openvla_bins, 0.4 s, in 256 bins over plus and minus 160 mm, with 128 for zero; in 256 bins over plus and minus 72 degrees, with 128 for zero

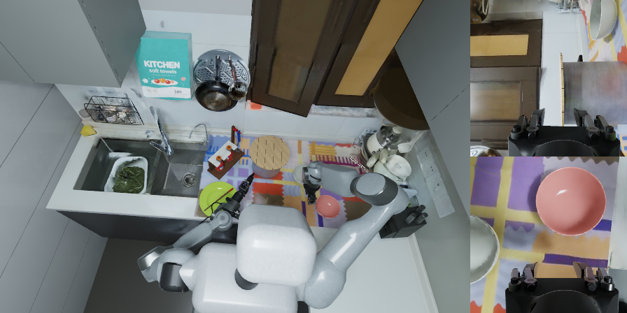R 395 230 1343, 12 51 85, 5 85 -52, 60. L 92 108 1317, 56 -70 44, -2 52 86, 49. Camera 1349, 2 -52 -85

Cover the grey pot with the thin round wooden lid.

128 128 128 128 128 128 171 122 134 122 128 128 128 143
